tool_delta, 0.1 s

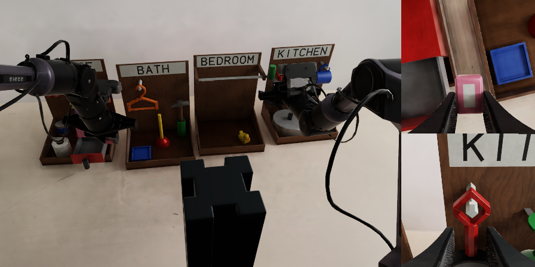R 223 441 730, -14 16 98, 99 0 14, 28. L -221 483 545, 3 94 34, 100 0 -8, 23. Camera 579, 0 65 76, 100 0 0

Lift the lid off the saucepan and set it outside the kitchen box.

R501503475500499500501 L500554518503498490489
